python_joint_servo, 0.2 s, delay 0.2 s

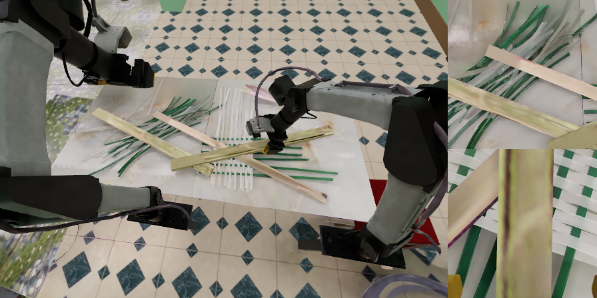R joints 36 116 84 -48 -28 -77, 290 -3 61, -16 48 -86, 91 41 6, 79. L joints 14 77 98 -83 6 12, 277 361 315, 49 3 -87, 2 -100 -2, 94. Camera -55 36 619, 46 14 -88, 16 -98 -7
right.servo_j([0.621, 2.031, 1.460, -0.830, -0.490, -1.342])
right.gripper.move(0.079)
left.servo_j([0.236, 1.340, 1.715, -1.444, 0.098, 0.207])
left.gripper.move(0.094)

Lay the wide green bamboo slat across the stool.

right.servo_j([0.626, 2.088, 1.454, -0.806, -0.472, -1.310])
